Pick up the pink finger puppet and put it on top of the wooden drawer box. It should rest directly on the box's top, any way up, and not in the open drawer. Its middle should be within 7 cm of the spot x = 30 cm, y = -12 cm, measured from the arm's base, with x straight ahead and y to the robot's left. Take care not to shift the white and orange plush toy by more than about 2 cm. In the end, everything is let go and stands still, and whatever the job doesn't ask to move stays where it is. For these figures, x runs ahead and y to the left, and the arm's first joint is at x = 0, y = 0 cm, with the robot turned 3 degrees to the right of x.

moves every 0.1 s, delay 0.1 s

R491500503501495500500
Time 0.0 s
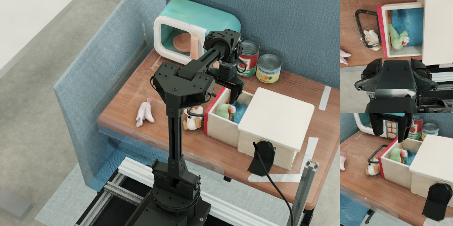C549 R529741470495599485417504555056

R483501506503490499500
R473501510504487499500
R466501512504487499500
R477501508503492499500
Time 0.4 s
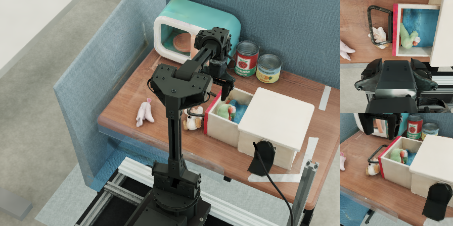C549 R521741473498599488410503543056

R476502509502493500500
R470503511503492500500
R467503512503491500500
R466506512503491500500
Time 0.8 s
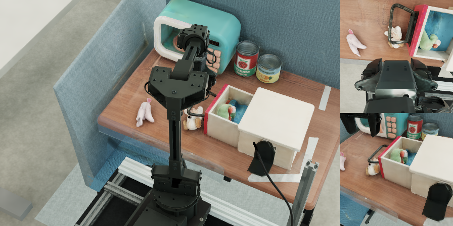C549 R510741477500600490406503533056

R465508513503492500500
R465509513502491500500
R467514512502491500500
R467517512502491500500
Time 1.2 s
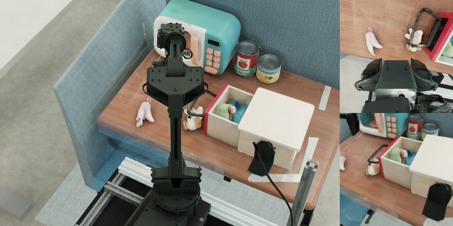C549 R498743482501600495403502523056

R468518511502492499500
R474523509502492499500
R479525507501491500500
R486525505500493499500
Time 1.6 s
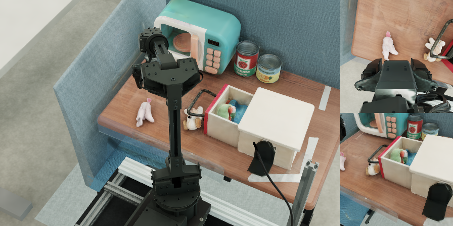C549 R488749486501600499401501514056

R489521503501494499500
R493518501500496499500
R497516500
R500516499
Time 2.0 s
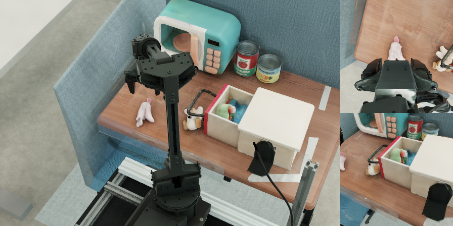C549 R484756488501600501400501509056

R500514499
R500512499
R500512498
R500512499
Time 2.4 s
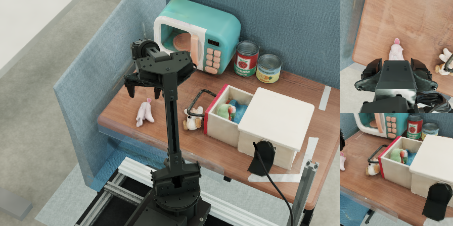C549 R483759488501600500400501509056

R500511498
R501508498
R501506499
R501505499
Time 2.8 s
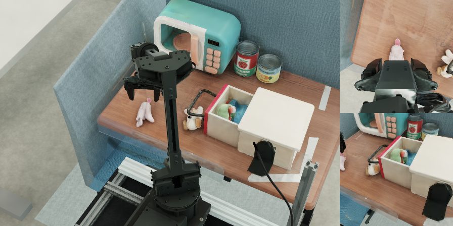C549 R483761488501600500400501508056

R501504498
R501504499
R501504499
R500503499
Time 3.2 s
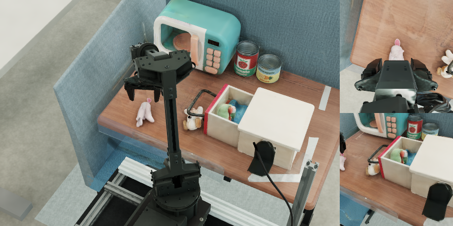C549 R483762488501600500400501508056

hold
hold
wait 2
R500508500
R500516500
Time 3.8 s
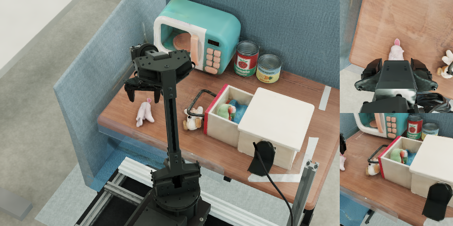C549 R483763488501600501400501508056

R500513498
R500511498
R499511499
R500511499
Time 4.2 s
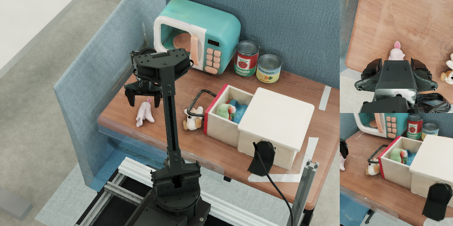C549 R483768488502600500400502508056

R500510499
R500506500
R500506500
R500507500
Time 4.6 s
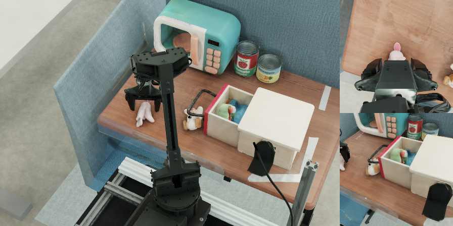C549 R483771488502600500400502508056

R500508499
R500507499
R499504499499500500460
R499501500500500500460
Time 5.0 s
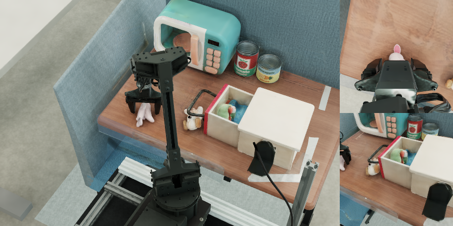C549 R483774488502600500400502508049

R500500500500500500460
R500500500500500500474
R500500500500500500474
R500500500500500500474
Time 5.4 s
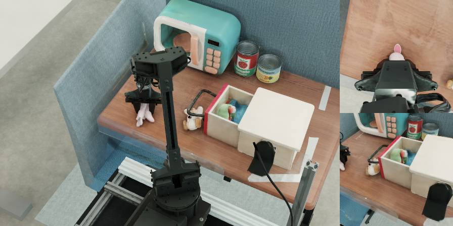C549 R483774488502600500400502508028

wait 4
R502491499
R503483499
R512475497
R520467496
R530464495
R537464493
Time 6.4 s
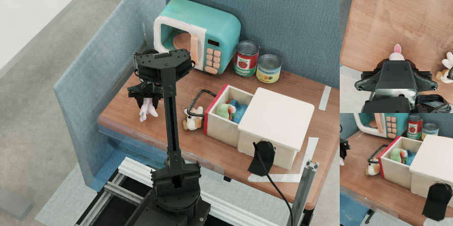C549 R488764486502600500400502505028

R526477495501503501490
R512490499501503501490
R503497499
R502497499
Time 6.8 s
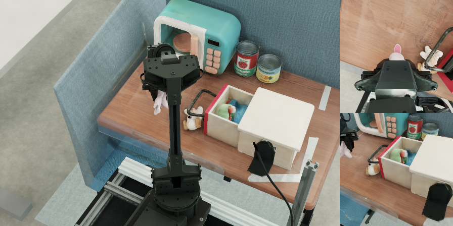C549 R495759485502600501400502506028

R502497499
R502497499
R502497499
R501498500
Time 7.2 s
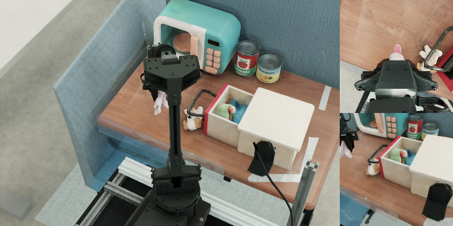C549 R495759485502600501400502506028

hold
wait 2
R512492497
R523484494
R530481493
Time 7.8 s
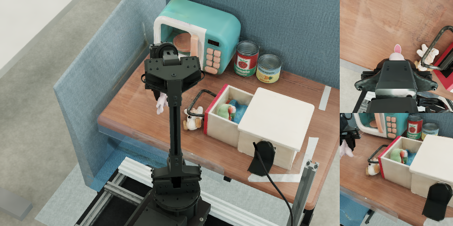C549 R499755484502600500400502505028

R532481492
R530484492
R531485493
R533486492
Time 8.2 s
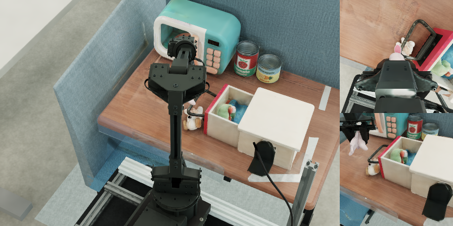C549 R512749480502600499400502505028

R535486491
R522490496
R523492496
R528491494
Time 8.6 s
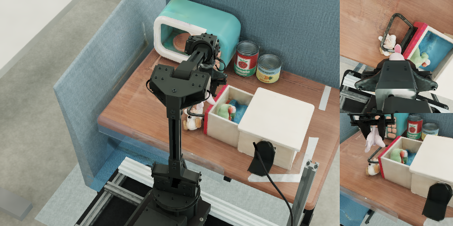C549 R522745477502600499400502505028

R536489492
R523493495
R523496495
R529495493
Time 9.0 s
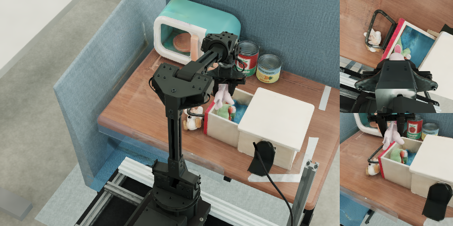C549 R532742474503600500400503505028

R537495491
R524498494
R524503494
R529504493
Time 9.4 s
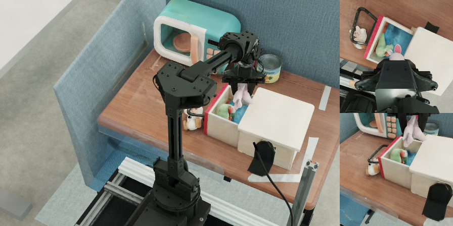C549 R544739472504600501400504505028

R537504491
R523504494
R520507495
R520509495
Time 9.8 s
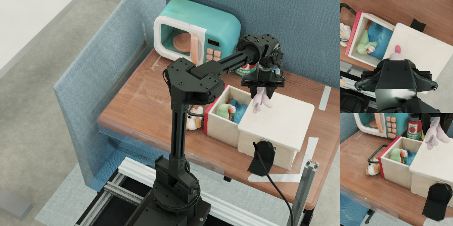C549 R554740469504600501400504506028

R521510495
R518509496
R513507498
R509509499
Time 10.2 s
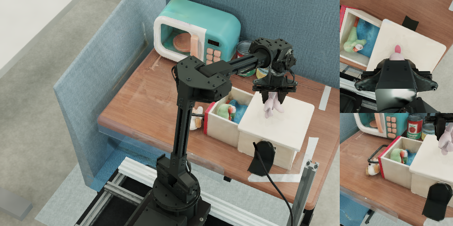C549 R561742467503600500400503507028

R507510500
R506510500
R506509501
R506510501
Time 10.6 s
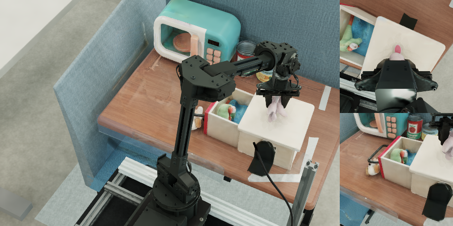C549 R562745466502600498400502507028

R506510501
R505509501
R504506501
R502504501
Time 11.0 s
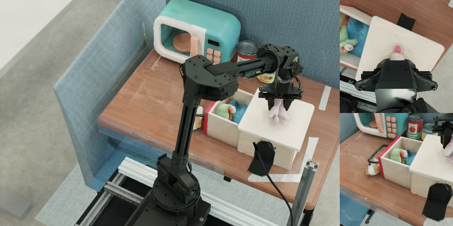C549 R563747466502600498400502507028

R502504502
R502504502
R502503502
R501502501
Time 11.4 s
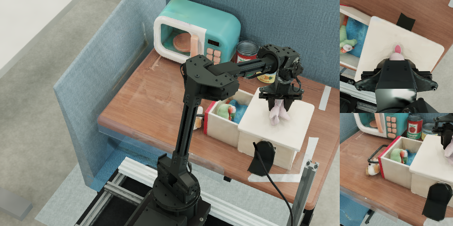C549 R564747466502600499400502507027

hold
hold
R501500500500500500517
R500501500500500500517
